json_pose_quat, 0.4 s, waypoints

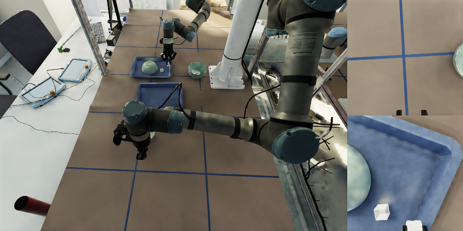R 465 -79 72, 1 15 -99, -93 -36 -7, 21. L 525 790 249, 3 0 -100, -6 -100 0, 29. Camera 382 1126 999, 2 -59 -81, -100 -3 0
{"right": {"position": [0.465, -0.079, 0.072], "rotation": [0.066, -0.823, 0.564, 0.038], "gripper": 0.021}, "left": {"position": [0.525, 0.790, 0.249], "rotation": [0.002, 0.999, -0.029, 0.013], "gripper": 0.029}}

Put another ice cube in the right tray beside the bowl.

{"right": {"position": [0.513, -0.103, 0.071], "rotation": [0.031, -0.787, 0.615, 0.040], "gripper": 0.000}, "left": {"gripper": 0.030}}
